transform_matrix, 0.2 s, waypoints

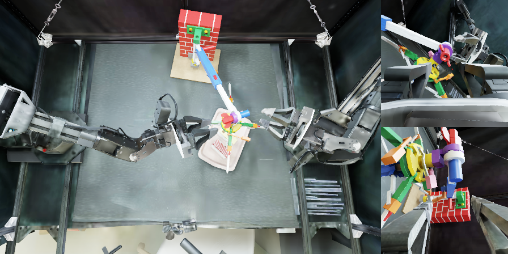R 10 -228 261, 39 89 -23, 32 11 94, 43. L -15 -76 261, 33 -94 -4, -69 -27 67, 39. Camera -165 -10 877, 23 -1 -97, -1 -100 1
right matrix: -0.861 0.321 0.394 0.010 0.446 0.106 0.889 -0.228 0.243 0.941 -0.235 0.261; gripper: 0.043
left matrix: 0.647 -0.686 0.334 -0.015 0.196 -0.273 -0.942 -0.076 0.737 0.675 -0.043 0.261; gripper: 0.039

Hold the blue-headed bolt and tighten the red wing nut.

right matrix: -0.863 0.330 0.382 0.008 0.434 0.098 0.896 -0.219 0.258 0.939 -0.228 0.265; gripper: 0.044
left matrix: 0.644 -0.688 0.334 -0.015 0.201 -0.269 -0.942 -0.079 0.738 0.674 -0.035 0.263; gripper: 0.040
